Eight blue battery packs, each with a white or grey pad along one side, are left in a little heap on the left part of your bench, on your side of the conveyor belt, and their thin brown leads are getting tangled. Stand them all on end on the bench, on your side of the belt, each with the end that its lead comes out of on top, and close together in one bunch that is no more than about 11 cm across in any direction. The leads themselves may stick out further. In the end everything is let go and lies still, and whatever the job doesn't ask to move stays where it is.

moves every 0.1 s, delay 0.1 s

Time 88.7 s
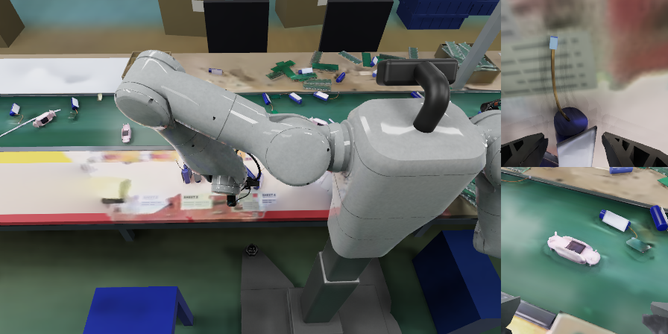C550 R672681452471557577593498536079e652668340 L489713414508586551401501514034e453584372

L500503503
L500502501500500501467
L500501501500500501467
L500499501500500500480
L500499500500500499480
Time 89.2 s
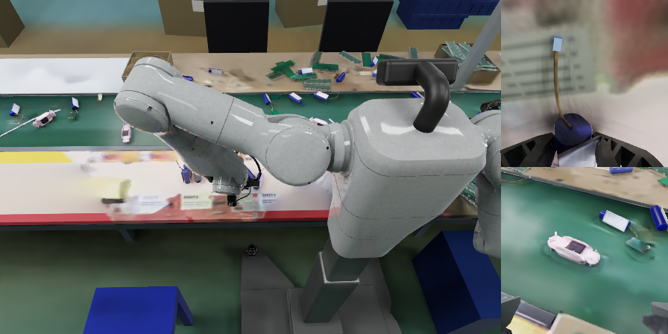C550 R672681452471557577593498536079e652668340 L489715415507586551401500514022e452587372

L500500500500500500480
L500498500
L502495501
L502493500500498497490
L501492500499496495490
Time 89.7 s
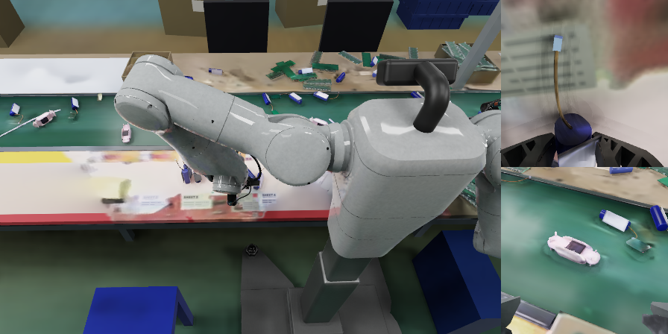C550 R672681452471557577593498536079e652668340 L489714415507586551401500513022e453585372

L500490499497492492490
L501487501497488488490
L501485501497487487490
L500484501497487488490
L499483501497487488490
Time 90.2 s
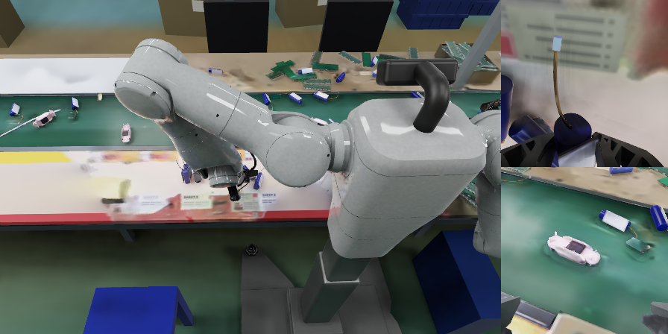C550 R672681452471557577593498536079e652668340 L489708414514587548402520494022e456577371

L499482501496487487490
L495481500496486487490
L491480500497486487490
L484482498497486488490
L479484498497486488490e511484494
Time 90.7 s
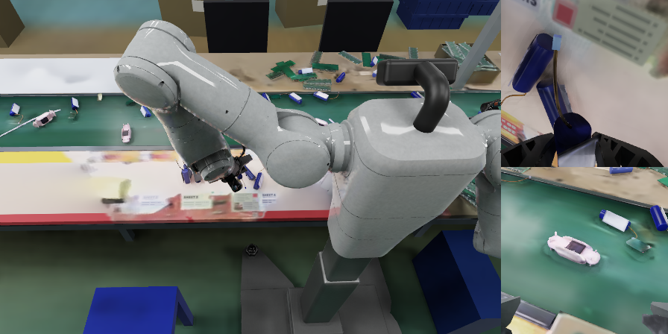C550 R672681452471557577593498536079e652668340 L488699414524586546415541467022e461567366

L477485497496486488490
L476487496496487488490
L477487498497486488490
L477488498496486488490
L478489497496486488490
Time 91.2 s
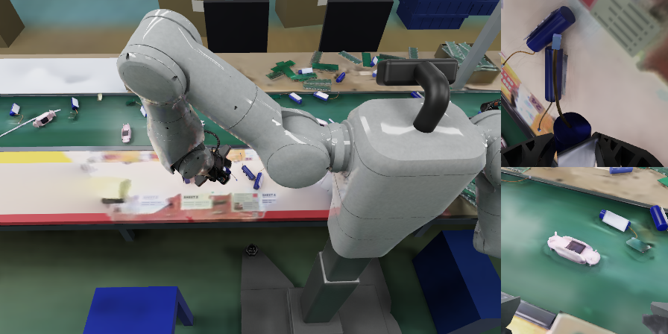C550 R672681452471557577593498536079e652668340 L478692412534582546439556445022e464562363

L477491497497486489490
L478495497497486488490
L477498497496486487490
L477500496496486488490
L476502496496486488490
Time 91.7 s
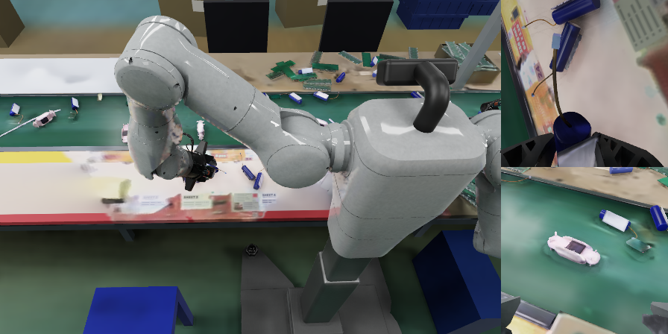C550 R672681452471557577593498536079e652668340 L468689410541577549470563428022e462564362

L477503495496486488490
L476503496496486488490
L478502495496486488490
L478502496496486488490
L479503496496486488490
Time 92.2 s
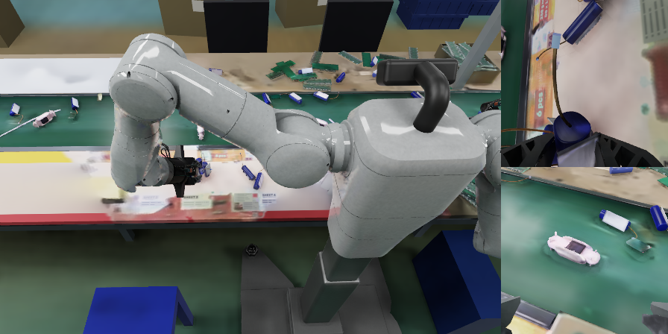C550 R672681452471557577593498536079e652668340 L458690408545570555505560420022e458571362

L480503495496486488490
L483503495495486487490
L484504496495487488490
L487504497496487488490
L489501501497486487490e495526427
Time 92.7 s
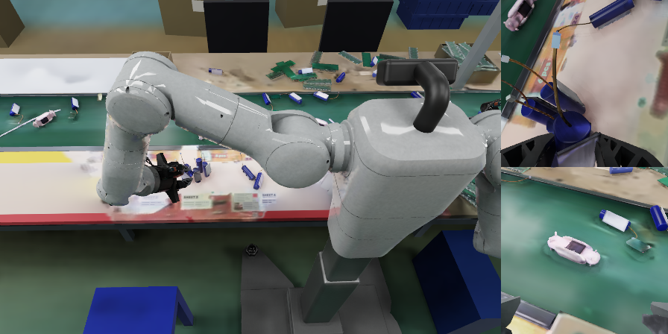C550 R672681452471557577593498536079e652668340 L450692406546565560537547420022e454578360

L493500506498483484490e496526448
L496502508498483482490e496523474
L497503505498485485490
L497503502497486488490
L499505499496487487490
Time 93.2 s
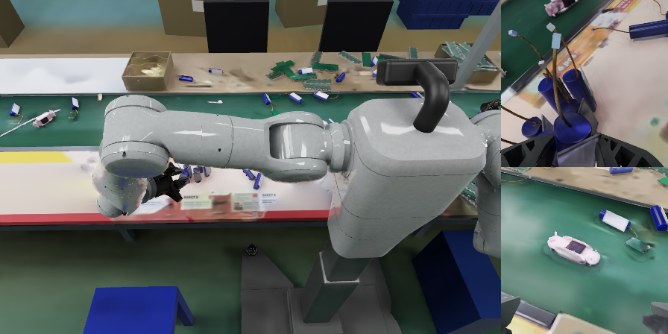C550 R672681452471557577593498536079e652668340 L447693408545557569567529432022e452586344

L500506499495487487490e499507495
L500506499495487487490e500507491
L500503503496486487490
L501505502496488489490
L502505501497489490490
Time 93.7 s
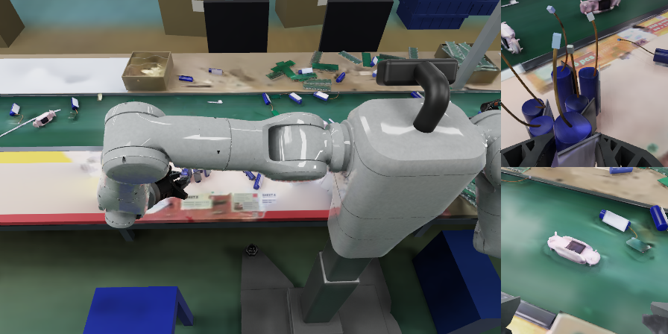C550 R672681452471557577593498536079e652668340 L447695408540553575586506450022e451589343

L502505501498494494490
L502505501e500506492
L500504502e501507490
L498503503
L498503502
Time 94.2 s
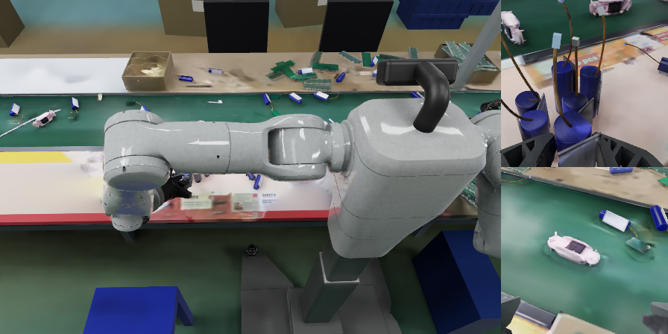C550 R672681452471557577593498536079e652668340 L448697409539551576589498455022e451592342

L499504502
L499505502
L499505502
L499505501e500506494
L499504501e501506492
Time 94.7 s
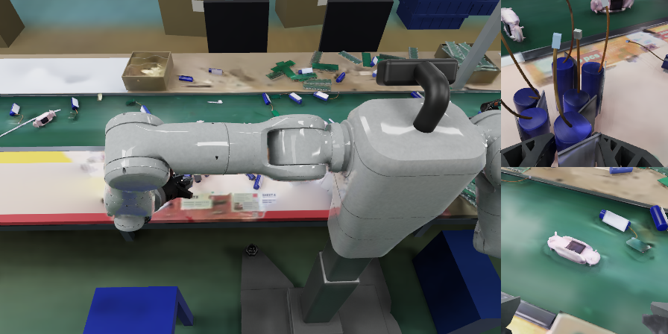C550 R672681452471557577593498536079e652668340 L448700410539552576589498455022e451594342

L498503503
L498504503
L499505502
L499505501
L499503501
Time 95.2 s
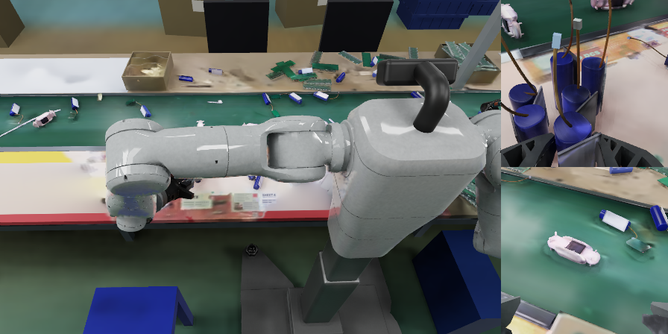C550 R672681452471557577593498536079e652668340 L449702411539551576590498456022e450596341

Le501502495
Le501501495
L498499500
hold
hold
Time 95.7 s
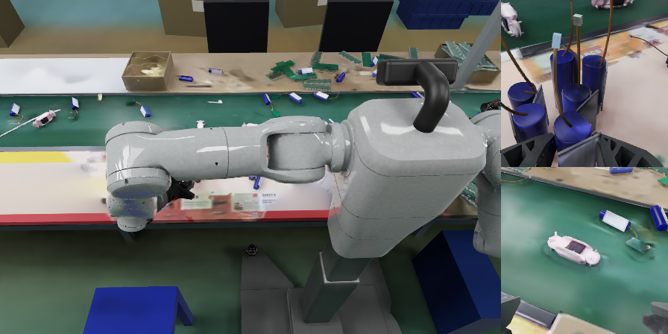C550 R672681452471557577593498536079e652668340 L449702411539552576590498456022e450597341

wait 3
L501504502
L503508505
L503508505
L501506502
L499504501
L499503501
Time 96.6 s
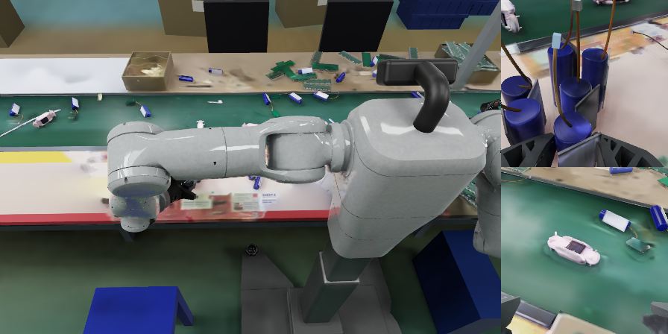C550 R672681452471557577593498536079e652668340 L450705413539552576590498456022e450599342

L499501501500500500514e501503495
L500500500500500500508e501502494
L499500500500500501505
hold
hold
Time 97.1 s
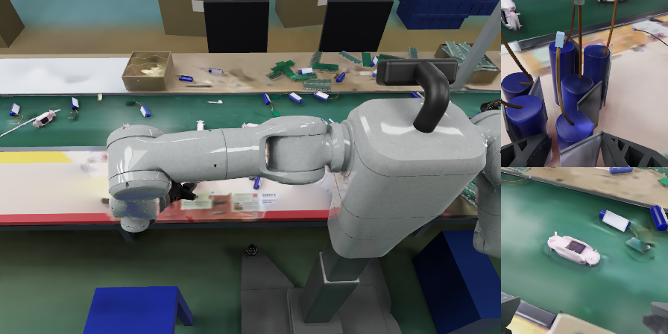C550 R672681452471557577593498536079e652668340 L449706413538552576590498456029e450599341

hold
L500495498
L498489495
L496480492500499500500
L495475490499499499500
